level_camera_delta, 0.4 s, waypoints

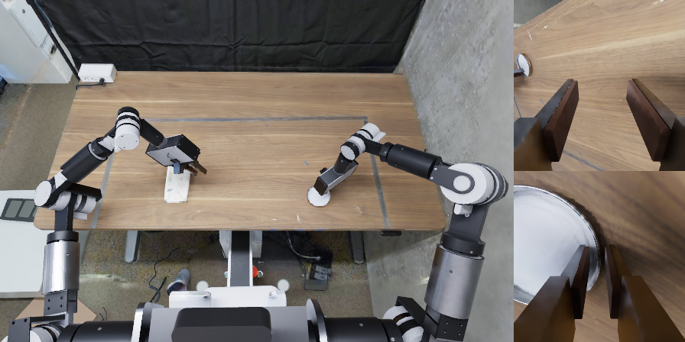R 281 1080 457, 0 100 1, 81 0 59, 11. L -177 943 461, 53 84 -14, -83 55 14, 34. Camera 1098, 1 90 44, 100 -2 0

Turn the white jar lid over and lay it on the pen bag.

R500502500499500500489 L557453518493514459502
